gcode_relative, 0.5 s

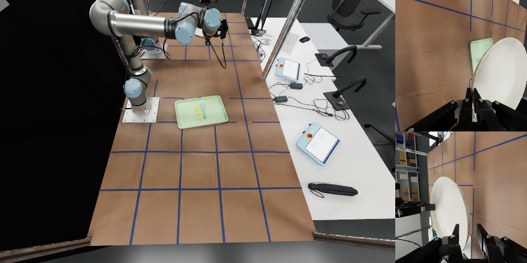R 482 -111 427, -2 75 -66, 1 -66 -75, 32. L 478 95 402, 1 -60 -80, 1 -80 60, 4. Camera 408 -1135 988, 1 50 -87, 100 -1 1

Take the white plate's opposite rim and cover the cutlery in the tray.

T1 G91 G1 X0.1 Y9.5 Z-8.0 A0.0 B0.0 C0.0 S32.0
T2 G91 G1 X0.0 Y0.0 Z0.0 A0.0 B0.0 C0.0 S0.2
